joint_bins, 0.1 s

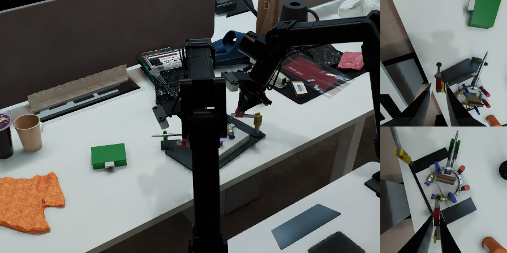R joints 24 107 89 -53 -21 -50, 367 -73 117, 11 46 -88, 97 -23 0, 10. L joints -33 110 103 -84 -12 -106, 320 138 135, 6 18 -98, 96 -28 1, 27. Camera -506 682 918, 67 -44 -60, -56 -83 0

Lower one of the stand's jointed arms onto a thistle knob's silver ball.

132 135 138 119 138 130 13 128 128 128 128 128 128 81
